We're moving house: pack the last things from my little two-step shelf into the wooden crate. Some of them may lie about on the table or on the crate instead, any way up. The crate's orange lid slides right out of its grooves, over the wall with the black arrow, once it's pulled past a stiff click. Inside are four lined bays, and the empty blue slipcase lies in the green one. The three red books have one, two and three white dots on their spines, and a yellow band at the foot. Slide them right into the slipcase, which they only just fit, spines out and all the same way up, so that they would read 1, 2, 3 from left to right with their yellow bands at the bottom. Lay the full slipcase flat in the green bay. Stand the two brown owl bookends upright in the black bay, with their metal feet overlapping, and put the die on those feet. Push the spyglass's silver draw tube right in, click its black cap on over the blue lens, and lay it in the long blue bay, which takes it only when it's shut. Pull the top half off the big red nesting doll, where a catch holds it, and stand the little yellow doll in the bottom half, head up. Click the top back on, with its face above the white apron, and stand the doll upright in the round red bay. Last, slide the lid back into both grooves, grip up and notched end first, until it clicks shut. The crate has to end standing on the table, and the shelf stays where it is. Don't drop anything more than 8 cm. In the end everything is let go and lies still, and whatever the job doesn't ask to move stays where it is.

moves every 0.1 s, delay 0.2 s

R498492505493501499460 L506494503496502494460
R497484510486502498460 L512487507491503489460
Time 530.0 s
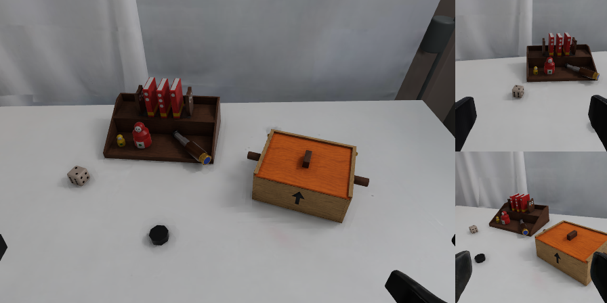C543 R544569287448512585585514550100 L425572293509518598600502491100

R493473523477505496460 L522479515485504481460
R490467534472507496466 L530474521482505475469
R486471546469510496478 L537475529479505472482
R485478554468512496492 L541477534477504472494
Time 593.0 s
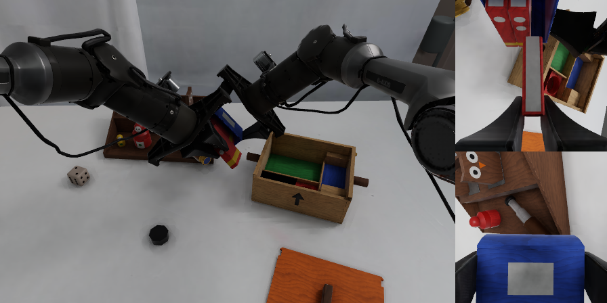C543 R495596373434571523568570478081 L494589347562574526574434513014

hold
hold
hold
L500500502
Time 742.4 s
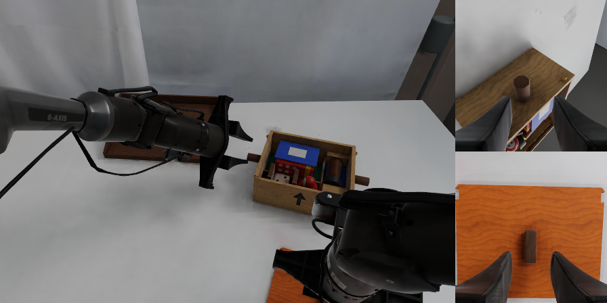C543 R533612296509596525595499468032 L505603360568561542523429567036

R505526507
R505524505
R505522504
R504514503499499498500
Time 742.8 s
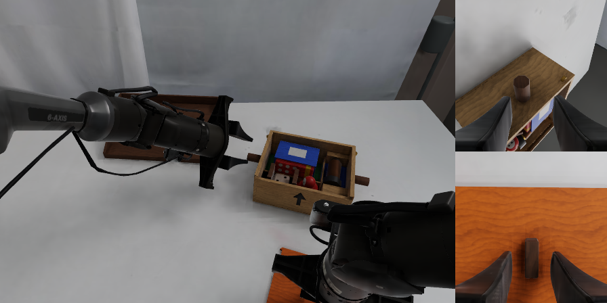C543 R533618298509597524594499466032 L505603360568561542523429567036

R504508502
R503504501
R503503501
R501501500
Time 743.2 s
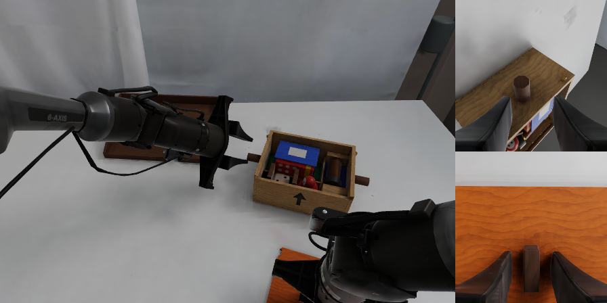C543 R534622298509597524594500466032 L505603360568561542522429567036

R499500500500500500500
R499500500500499500468
R499500500500499500468
R500500500500500500483
R500500500500500499490
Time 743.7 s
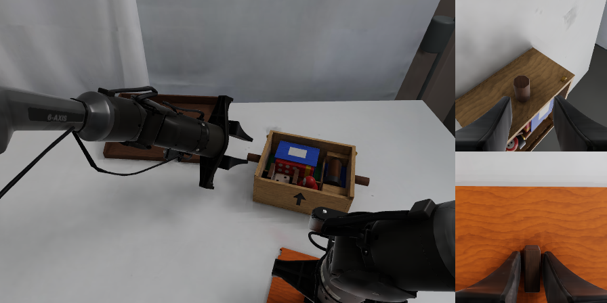C543 R533622298509597524594500466015 L505603360568561542522429567036

R500500500500500499490
R500500500500500500490
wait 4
R500489501 L504506502501499501500
R500477503 L509512503501497500500
R492469515 L511516507
R484465528501499500490 L514518508
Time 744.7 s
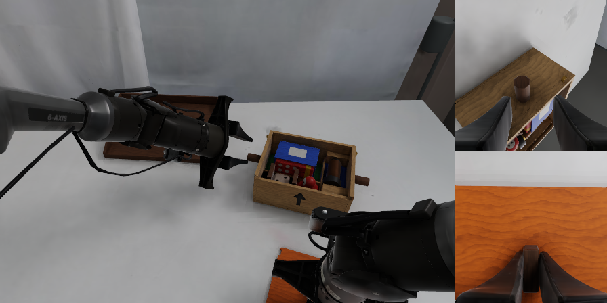C543 R533621298509597524594500467012 L505603360568561542522429567036

R478466537 L513516510
R476468540500498500490 L512514510
R481474537 L508508508
R485478533 L504504505
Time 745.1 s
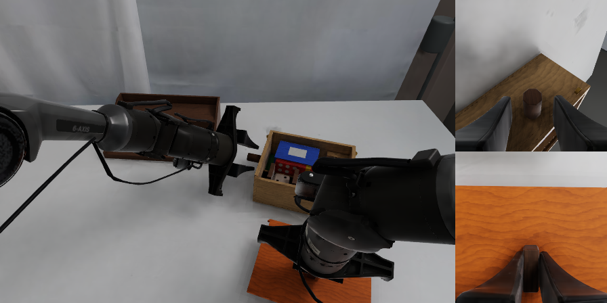C543 R527611307508596526595501468012 L509609362567561542521429568036

R495486527 L502501504
R502493524 L501499503
R505497515 L501500503
R503498508 L501500503
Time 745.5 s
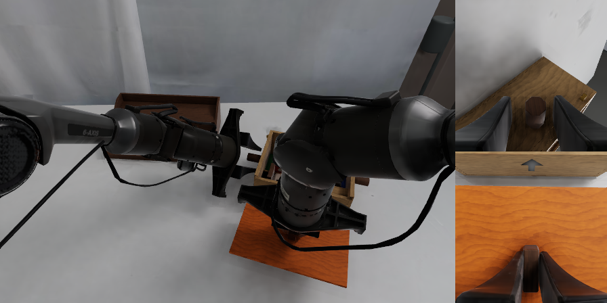C543 R522605319508597525595500469012 L510611363567561543521429567036

R501497503 L501500503500499501464
R500497502 L501500502500499500464
R500496502 L501501500500500500478
R500496502 L500500500500500500484
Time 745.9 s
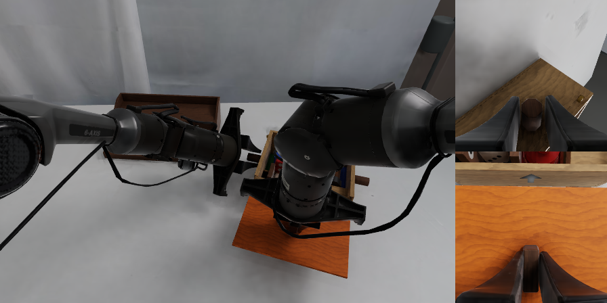C543 R523605320508597524595500469012 L510611364566561544521429567019

R501497501 L500500500500500500484
R501498501 L500500500500500500484
hold
hold
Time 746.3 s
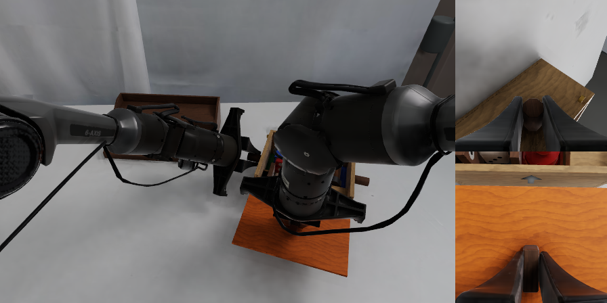C543 R523605321508597524595500469012 L510611364566561544521429567016

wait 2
R500500503
R501500506
R501500507
R503502507
R504502507
R504502506
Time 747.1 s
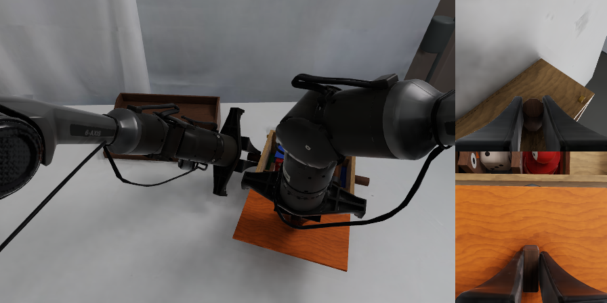C543 R524604323508597525595500468012 L510611364566561544521429567016

R503502507
R502502507
R502502507
R502502508
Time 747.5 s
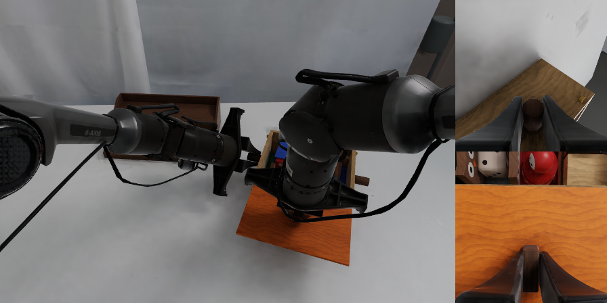C543 R525604325508597524595500468012 L510611364566561544521429567016

R503502509
R503502508
R502502508
R502502509
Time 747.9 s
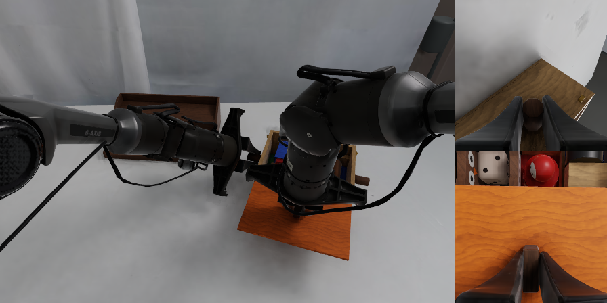C543 R525605327508597524595500469012 L510611364566561544521429567016

R502502508
R501502505
R500502502
hold
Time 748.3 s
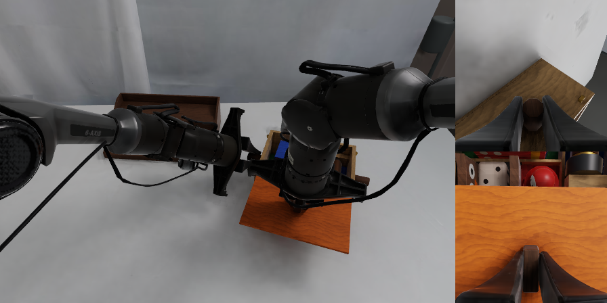C543 R526605329508597524595500468012 L510611364566561544521429567016

hold
hold
hold
R503500512 L502500498500501500490
R507499524501500500490 L503500496500502499490
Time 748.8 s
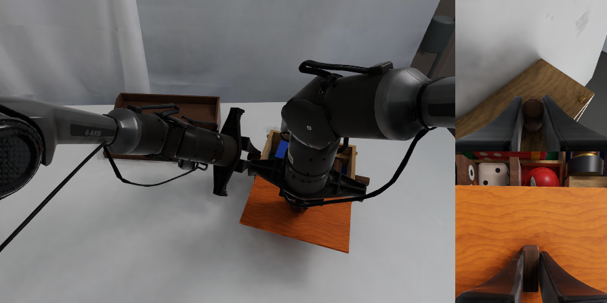C543 R526605330508597524595500468012 L510611364566561544521429567016

R510498531 L503500497
R511499532 L503500497
R511499531 L502500497
R510498531 L502500497
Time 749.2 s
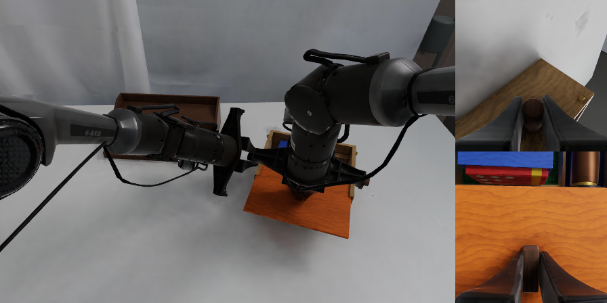C543 R529605338508597525595500468012 L510611364566561544521429567016

R510498531501500500490 L502500496
R510498531 L503500496
R509497527502500500490 L505502493499504500490
R507495523504500500490 L507503489499506500490
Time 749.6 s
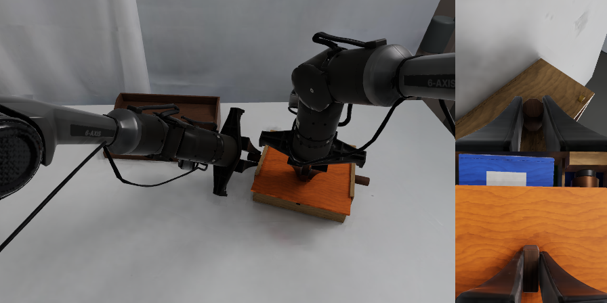C543 R532605347508597524595500468012 L510611364566561544521428566016

R505492520505500501490 L511505484499508500490
R503491519506500501490 L514506478499511500490
R504488523508500502490 L516508474499513501490
R505486526510500502490 L519509470499515501490
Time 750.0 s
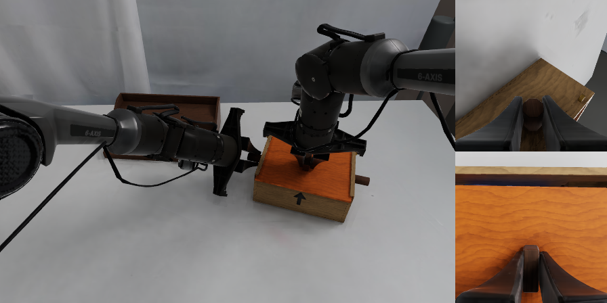C543 R534605353509597525595500468012 L511611364567560544522428566016

R503487521509500502490 L518509471499514501490
R502488520509500502490 L517508472499513501490
R502488520509501502490 L517508472499513501490
R502487520509501502490 L517509472499513501490
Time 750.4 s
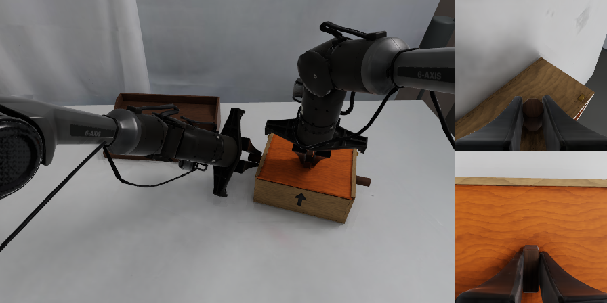C543 R535605354509596525595500469012 L511611363567560543522428566016

R502487520509501502490 L517509472499513501490
R501487520509501502490 L517509472499513501490
R502488520509501502490 L517508472499513501490
R502488520509501502490 L517509472499513501490
R502491515506501502490 L512506481499509501490
R503494510502501501490 L507503489499505500490
R502497504500501501490 L503501495499501500490
R501500499499500500490 L498498502499498500490
R501499499500501500516 L499499501499499500516
R501499500500501500516 L499499500500499500516
R501499500500501500512 L499499501500499500513
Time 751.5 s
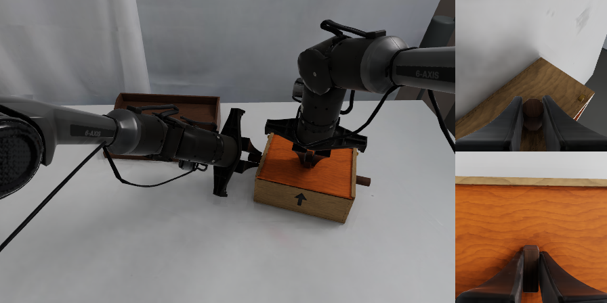C543 R535605354508597524595499469013 L511611363567560543522428566017

hold
hold
hold
R500488498 L493491496
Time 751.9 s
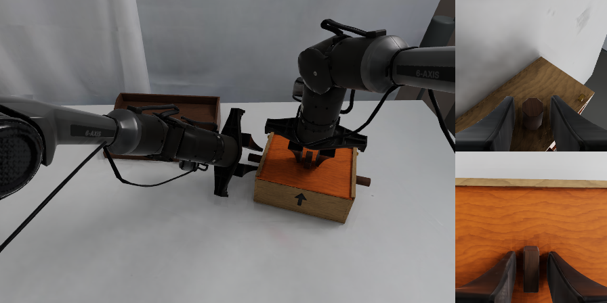C543 R535605355508597524595500469026 L511611363568560543521429567031

R499477495 L487483492500501501500
R498468494501500500500 L483475490
R497462493 L482469490
R496464495503499500500 L486470494
R495468497 L492473497501501500500
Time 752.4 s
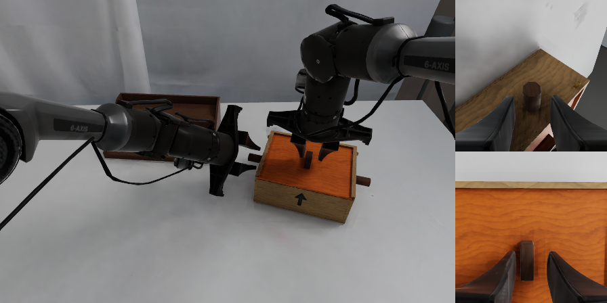C543 R535599354509597524595499468026 L509606360568561542522429567031

R495479497 L496482498
R497489498 L497490499
R497494498 L497494501
R497496499 L497495502
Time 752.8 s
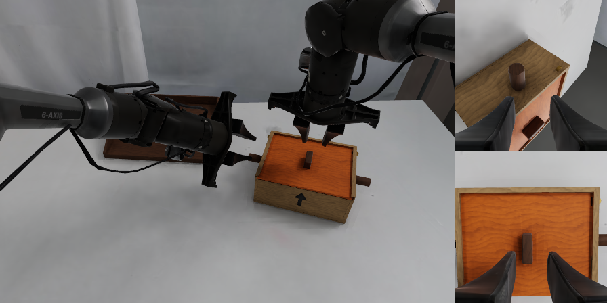C543 R535591353509596525594499467026 L507600359568561541522429567031

R497496499 L497495502
R497496499 L497495502
R497496499 L497495502
R498497499 L498496501
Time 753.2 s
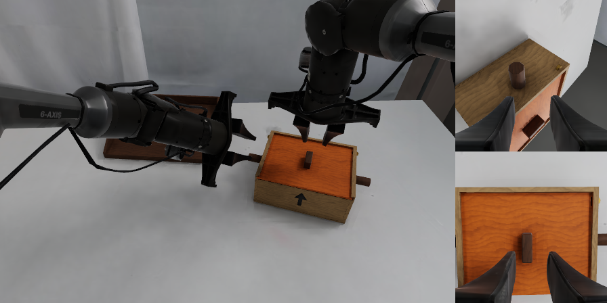C543 R535590353509596525595499467026 L507599359568561541523429567031

R499498500 L499498501
hold
hold
hold
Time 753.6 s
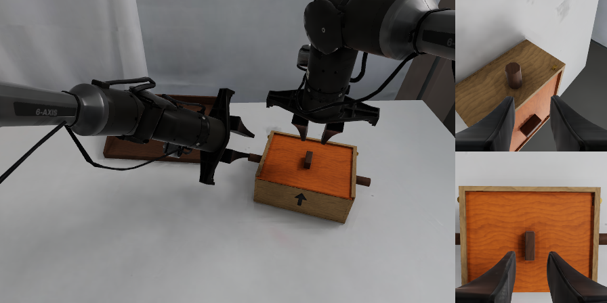C543 R534590353509596525595500469026 L506598359568560542523429566031

hold
hold
hold
hold
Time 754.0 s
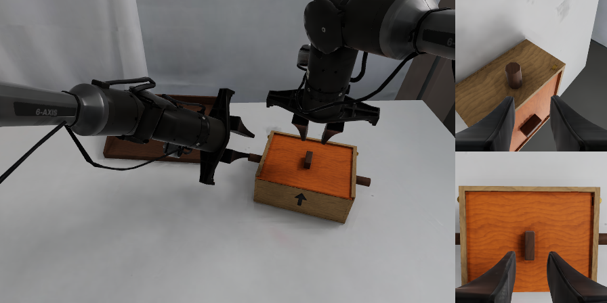C543 R534589353509596525595500468026 L506598359568560542523429566031

hold
hold
hold
hold
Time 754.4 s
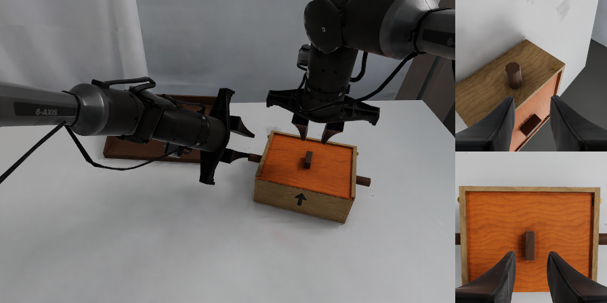C543 R534589353509596525595500468026 L506598359568560542523429566031

hold
hold
hold
hold
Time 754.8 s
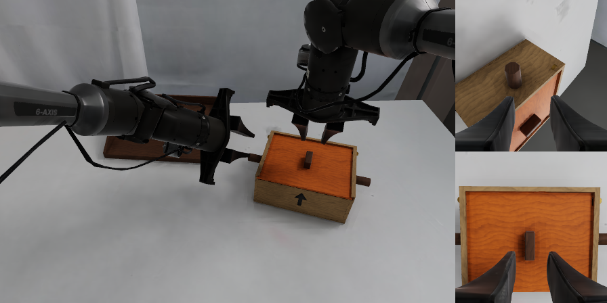C543 R534589353509596525595500468026 L506598359568560542523429566031

done
